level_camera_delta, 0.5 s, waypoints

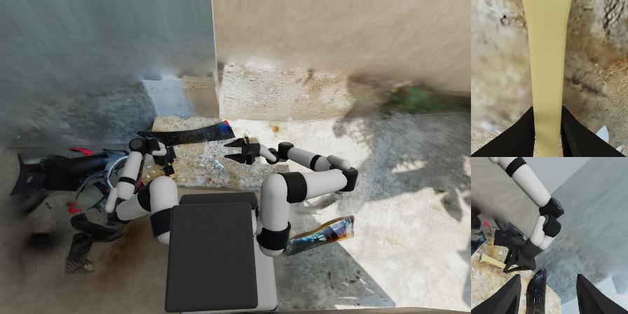R -25 925 502, -100 0 -4, -3 -75 66, 43. L -327 1170 563, -1 100 0, -93 -1 -38, 20. Camera 1201, 1 89 46, 100 -1 0

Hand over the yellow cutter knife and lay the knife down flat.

R500500500500500500501 L502510499500499499480
